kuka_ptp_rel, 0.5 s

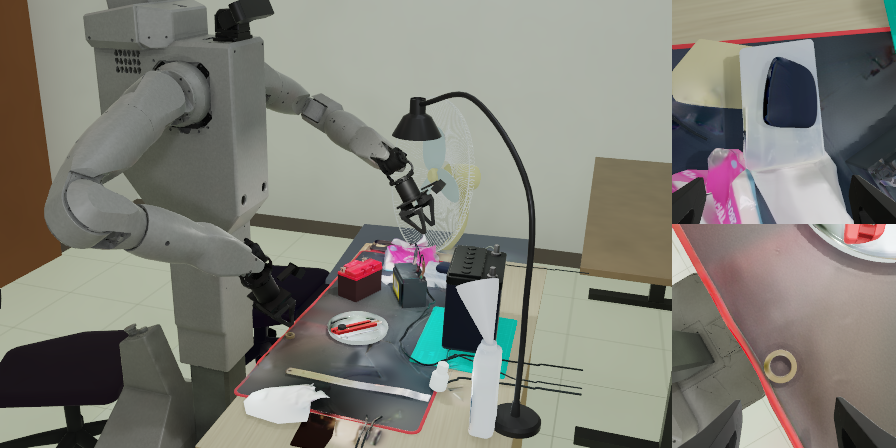R joints -36 -75 90 129 -51 -34 -7, 291 -176 59, 22 41 -89, 86 -51 -3, 49. L joints 19 67 -41 -117 98 38 -44, 528 301 166, 53 -7 -84, -12 -99 1, 75. Camera 969 -1652 896, -32 88 -34, 94 34 0

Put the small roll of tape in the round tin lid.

R: PTP_REL {A1 2.89, A2 1.68, A3 -0.87, A4 0.10, A5 -7.60, A6 1.80, A7 -10.81}
L: GRIP(75.6)
